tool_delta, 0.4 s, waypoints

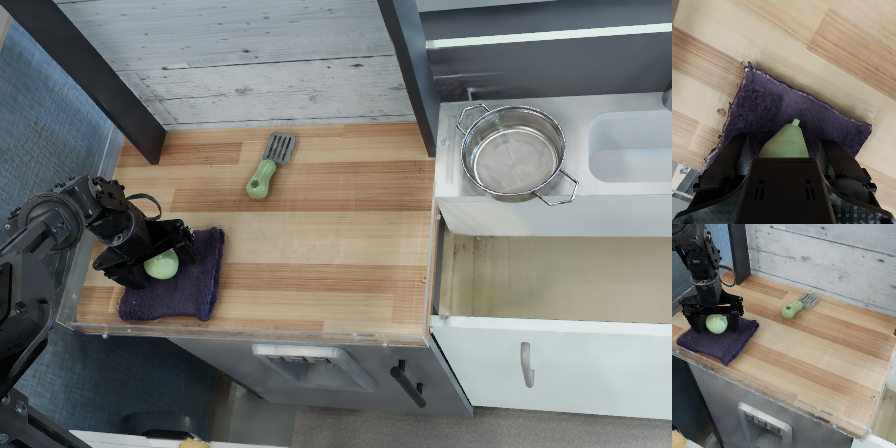R -375 661 304, 0 100 1, 93 0 36, 56. Camera 686, -24 87 43, 96 27 0

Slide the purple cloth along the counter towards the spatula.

R485537502500499500501
